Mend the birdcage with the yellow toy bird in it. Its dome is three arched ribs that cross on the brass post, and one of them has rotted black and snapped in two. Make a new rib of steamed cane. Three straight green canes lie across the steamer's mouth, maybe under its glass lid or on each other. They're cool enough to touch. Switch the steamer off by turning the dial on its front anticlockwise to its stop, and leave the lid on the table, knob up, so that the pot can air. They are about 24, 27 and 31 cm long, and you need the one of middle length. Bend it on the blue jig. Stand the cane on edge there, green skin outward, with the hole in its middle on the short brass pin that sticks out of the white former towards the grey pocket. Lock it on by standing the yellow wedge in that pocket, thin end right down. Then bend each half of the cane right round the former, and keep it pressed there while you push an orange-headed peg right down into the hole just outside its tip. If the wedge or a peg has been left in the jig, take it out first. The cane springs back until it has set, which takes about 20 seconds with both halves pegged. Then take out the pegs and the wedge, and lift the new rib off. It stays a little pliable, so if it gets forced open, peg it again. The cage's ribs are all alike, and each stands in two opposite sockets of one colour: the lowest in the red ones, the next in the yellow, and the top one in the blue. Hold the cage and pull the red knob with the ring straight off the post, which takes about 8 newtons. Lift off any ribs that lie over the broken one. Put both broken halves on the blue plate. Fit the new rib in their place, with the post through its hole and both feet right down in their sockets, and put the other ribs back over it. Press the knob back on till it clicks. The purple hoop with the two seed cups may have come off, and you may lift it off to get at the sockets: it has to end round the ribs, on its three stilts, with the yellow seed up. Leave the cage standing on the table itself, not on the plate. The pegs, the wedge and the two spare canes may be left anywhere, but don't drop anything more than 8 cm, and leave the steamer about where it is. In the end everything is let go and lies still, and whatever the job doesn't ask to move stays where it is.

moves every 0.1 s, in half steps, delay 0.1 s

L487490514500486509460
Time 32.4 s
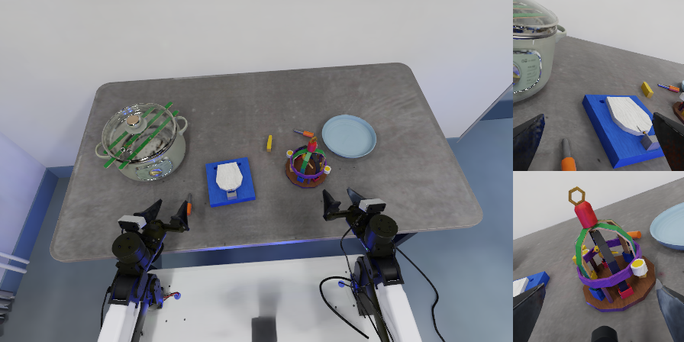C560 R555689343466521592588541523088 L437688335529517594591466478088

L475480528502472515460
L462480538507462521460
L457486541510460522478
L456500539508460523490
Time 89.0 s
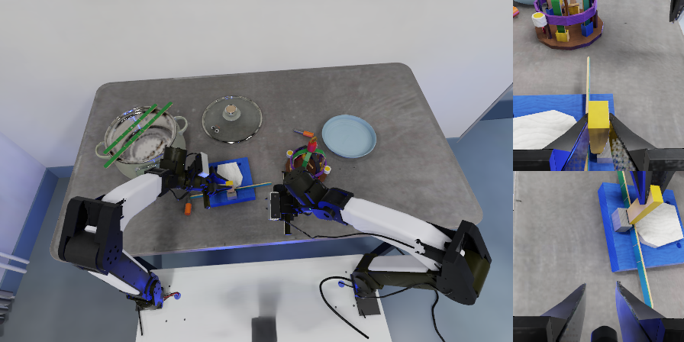C560 R504694334442575531502463593022 L477700353584553513516499401014

L498518501
L499520503
L500522504
L499516503
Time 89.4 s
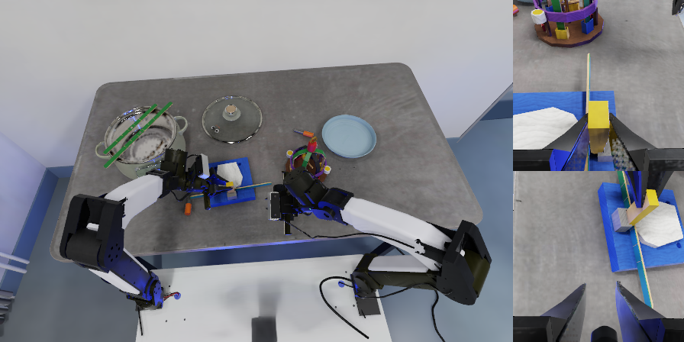C560 R504694334442575531502463593022 L477702353584553514517500401014

L499510503
L501506502
L500506500
L500506500
L500506500
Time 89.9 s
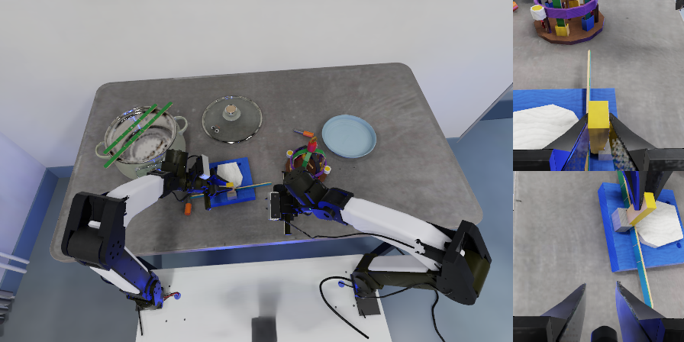C560 R504694334442575531502463593022 L477703353584553514517499401014

L498506501
L500506500
L500504500
L498504501
L500504500
L500504500
L501504502
L500504500
L500504500
L498504501
L500504500
L500504500
L498504501
L500504500
L500504500
L500504500
L500504500
L500504500
L500504500
L498504501
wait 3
R501484527499504498508 L499510498497500502490
R502470552496508498508 L500518496
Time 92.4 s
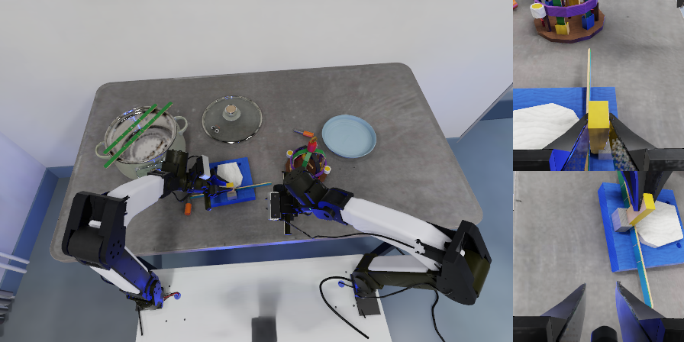C560 R504692336442575531502464593025 L477704353583554514517499401015

R503464565494510497505 L501522493496500505490
R504484535494504497500 L501514493
R504484535494504497500 L499514494496500505490
R503478546493506495500 L499514494495500503490
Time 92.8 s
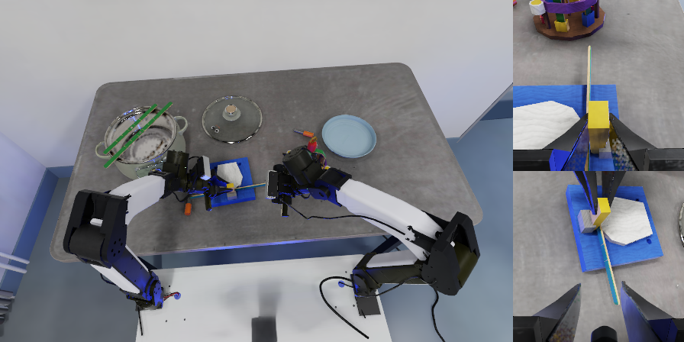C560 R504687346445577533508466594030 L477705353583554514517499401015

R504470560493508495500 L499514494495500503490
R510478561490508494500 L501508495
R515486563488510495500 L501504495499500503490
R517492557490510494500 L502502496
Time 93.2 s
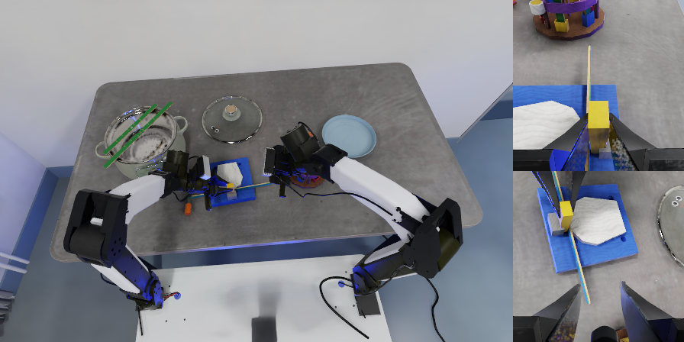C560 R505680359449579534515469594030 L477705353583554513517498401015

R520498555490510494500 L501504497498500501527
R523502561488512495500 L501504497498500501527
R525506560488512495500 L502502496498502501521
R528510558488512495500 L479488496
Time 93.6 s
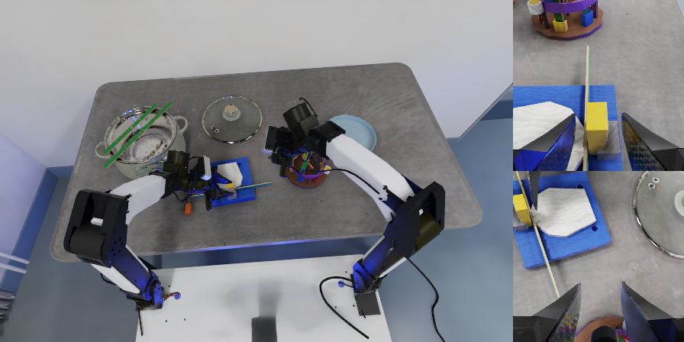C560 R508679370453581534522473594030 L478705353583554513517498401039

R531514558487512494500 L457476492
R532516560487512494500 L446466489
R532520560485512495500 L471476489
R535520561486514496500 L492490491
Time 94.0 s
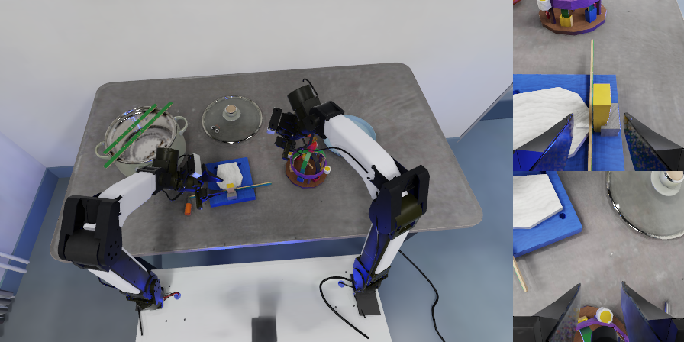C560 R514680385459585534531478593030 L470701352583555513518497402040

R535522558486514496500 L501496495
R535524558486514496500 L502494496
R535528558485514495500 L502494496
R535530554485514495500 L502494496
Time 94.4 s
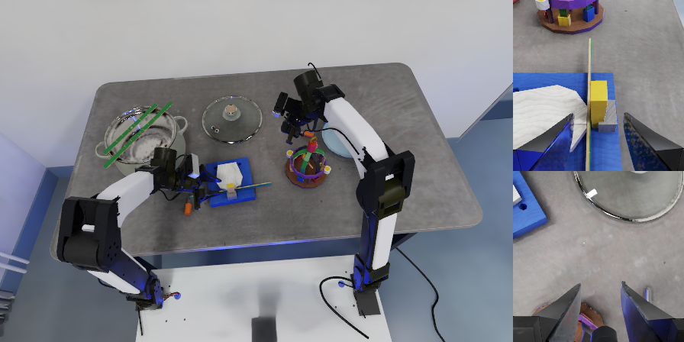C560 R521682398464587533539482590030 L470701352583555513517497402040

R537538548485514495500 L502494496
R539544549485516495500 L502494496
R536542544485514495500 L501496497
R539552536485514495500
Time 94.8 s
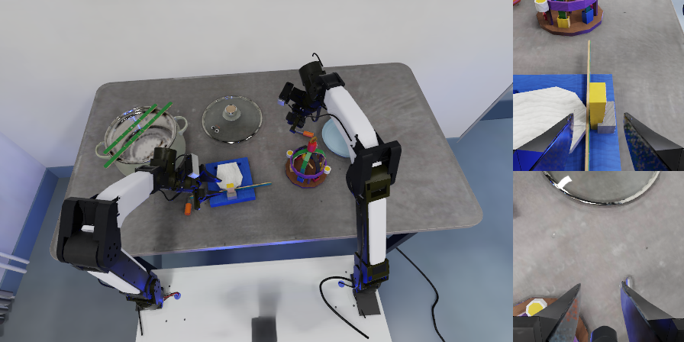C560 R528687409470590531547486587030 L470701352583554512516497401040

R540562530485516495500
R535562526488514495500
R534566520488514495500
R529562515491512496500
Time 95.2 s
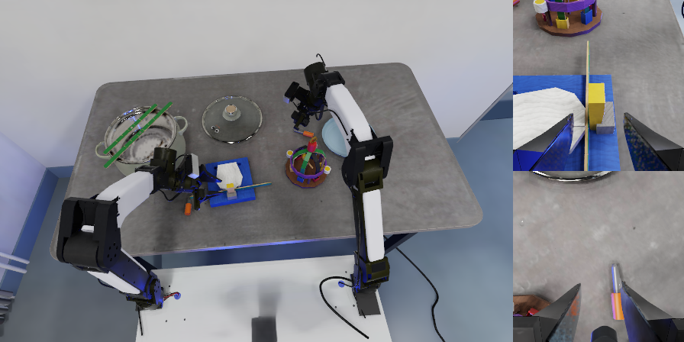C560 R534697414475593527554490584030 L470701352583554512516497401040

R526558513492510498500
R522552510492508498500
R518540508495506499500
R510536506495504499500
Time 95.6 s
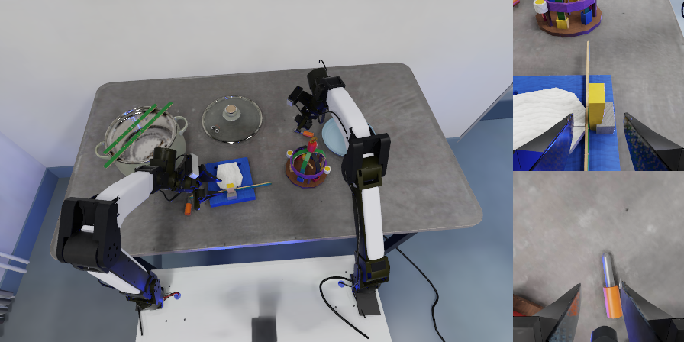C560 R538704416477594526558492581030 L470701352583554512516497401040

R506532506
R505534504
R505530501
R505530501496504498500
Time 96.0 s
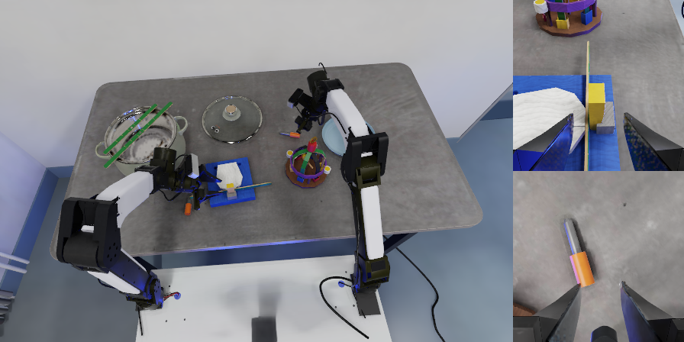C560 R538708417477594526559492581030 L470701352583554512516497401040

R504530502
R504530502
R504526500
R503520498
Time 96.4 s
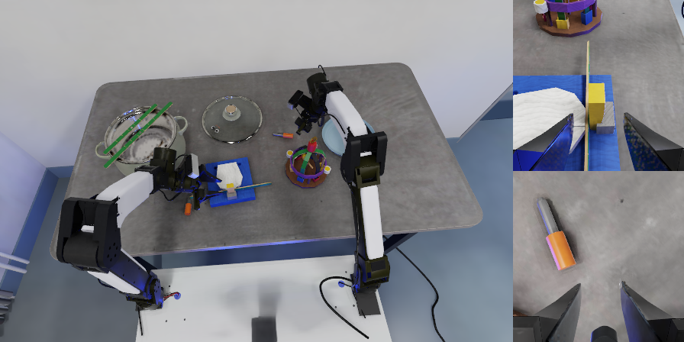C560 R539710418478594526560492580030 L470701352583554512516497401040

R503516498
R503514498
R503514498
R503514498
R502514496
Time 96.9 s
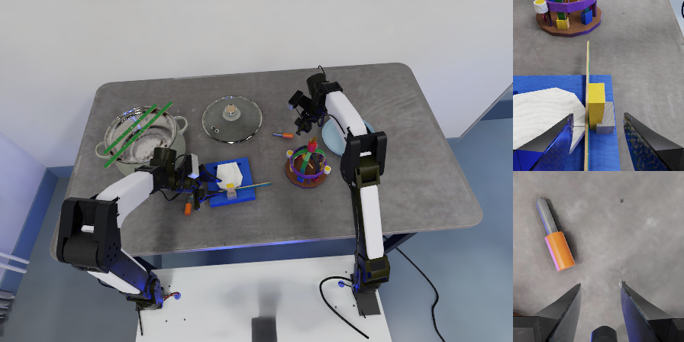C560 R539710418478594526560492580030 L470701352583554512516497401040

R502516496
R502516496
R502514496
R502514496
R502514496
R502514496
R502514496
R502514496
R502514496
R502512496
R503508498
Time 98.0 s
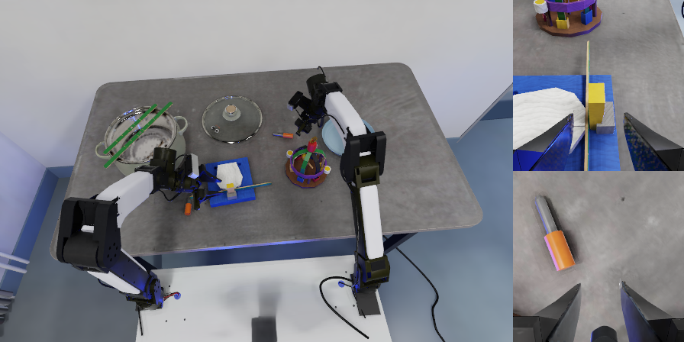C560 R539712418479594525560492580030 L470701352583554512516497401040

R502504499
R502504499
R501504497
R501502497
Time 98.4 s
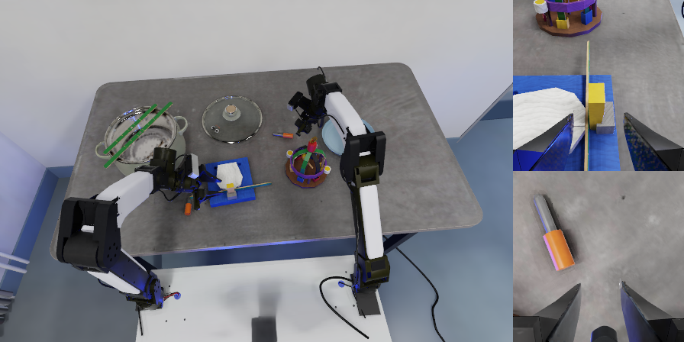C560 R539712418479594525560493580030 L470701352583554512516497401040

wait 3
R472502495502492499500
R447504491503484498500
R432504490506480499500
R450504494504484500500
